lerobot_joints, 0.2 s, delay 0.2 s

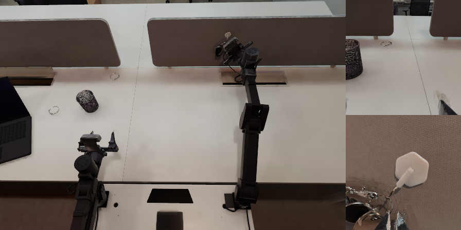R joints -7 152 142 9 -24 -39, 743 -315 207, 95 31 -6, 28 -73 62, 7. L joints 2 2 0 -1 3 -1, 246 299 140, 99 -3 -11, -2 -100 3, 88. Camera -146 -37 956, 52 3 -86, 2 -100 -2
{"right_j1.pos": -6.9, "right_j2.pos": 152.4, "right_j3.pos": 142.4, "right_j4.pos": 9.2, "right_j5.pos": -24.3, "right_j6.pos": -39.2, "right_grip.pos": 8, "left_j1.pos": 1.6, "left_j2.pos": 2.3, "left_j3.pos": 0.1, "left_j4.pos": -1.4, "left_j5.pos": 2.8, "left_j6.pos": -0.8, "left_grip.pos": 100}

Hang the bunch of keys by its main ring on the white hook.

{"right_j1.pos": -8.1, "right_j2.pos": 139.9, "right_j3.pos": 119.7, "right_j4.pos": 20.1, "right_j5.pos": -25.7, "right_j6.pos": -39.2, "right_grip.pos": 25, "left_j1.pos": 1.6, "left_j2.pos": 2.3, "left_j3.pos": 0.1, "left_j4.pos": -1.4, "left_j5.pos": 2.8, "left_j6.pos": -0.8, "left_grip.pos": 100}
